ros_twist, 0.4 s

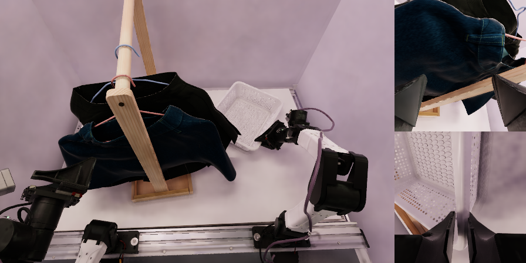R 366 -286 81, 54 35 -77, -47 -63 -62, 15. L 121 271 380, 100 -6 -1, -3 -63 78, 91. Camera -104 -3 853, 56 -2 -83, -3 -100 0

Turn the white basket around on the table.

right_twist: {linear: {x: 0.043, y: 0.083, z: -0.002}, angular: {x: -0.01, y: 0.01, z: -0.63}}
right_gripper: {position: 0.000}
left_twist: {linear: {x: 0.000, y: 0.000, z: 0.000}, angular: {x: 0.00, y: 0.00, z: 0.00}}
left_gripper: {position: 0.091}
